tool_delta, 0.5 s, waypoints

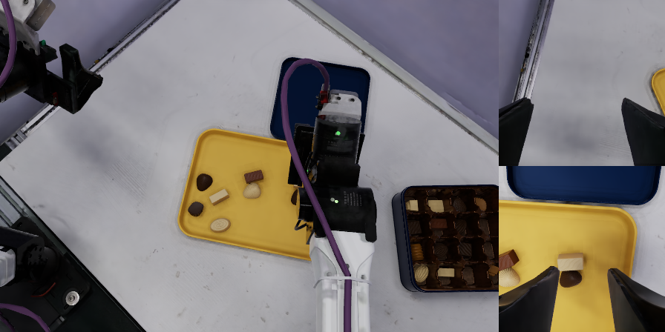R 108 671 195, 9 80 59, 99 0 -15, 47. L -282 539 324, 44 51 73, 86 0 -52, 86. Camera 762, -2 96 28, 100 2 0

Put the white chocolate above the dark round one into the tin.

R476481522504497496501 L500500500500500500501
